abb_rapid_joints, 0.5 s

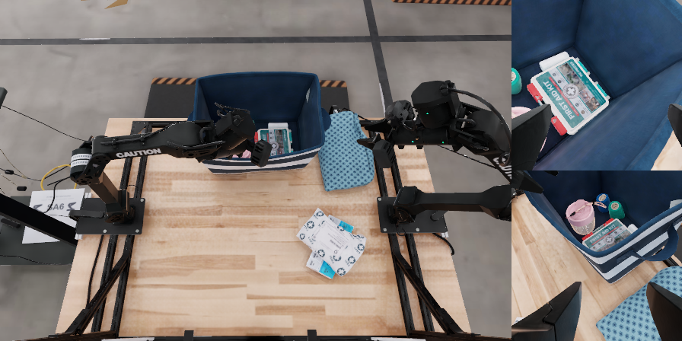R joints -28 52 82 -70 0 5, 109 -265 353, 37 66 -65, 84 -53 -6, 45. L joints 9 97 93 -40 -23 -39, 140 14 275, 49 -59 -64, -61 -76 23, 79. Camera -303 13 1024, 42 0 -91, 0 -100 -1
T_ROB_R: MoveAbsJ [-28.4,52.0,81.7,-69.9,0.1,4.8], vmax, fine, tool0;
T_ROB_R: g_MoveTo 45.1;
T_ROB_L: MoveAbsJ [9.2,96.7,93.2,-40.5,-22.7,-38.5], vmax, fine, tool0;
T_ROB_L: g_MoveTo 79.0;

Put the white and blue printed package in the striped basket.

T_ROB_R: g_MoveTo 46.0;
T_ROB_L: MoveAbsJ [-5.4,90.3,76.1,-17.6,-17.5,-27.4], vmax, fine, tool0;
T_ROB_L: g_MoveTo 79.8;
